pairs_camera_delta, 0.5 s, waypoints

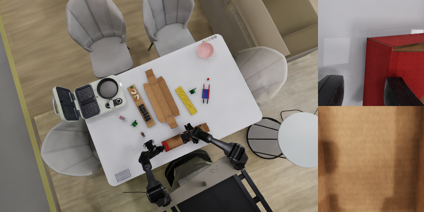R 237 216 1465, -6 19 98, -41 -90 15, 80. L 12 309 1434, 53 -14 84, 74 -42 -53, 30. Camera 1497, -1 -15 -99

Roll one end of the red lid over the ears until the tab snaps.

R: position x=-1 y=+1 z=-1 rotation rx=+0.0 ry=-0.2 rz=+0.5 grip=-1 | L: position x=+24 y=-8 z=-4 rotation rx=-5.0 ry=-9.1 rz=+1.9 grip=+1
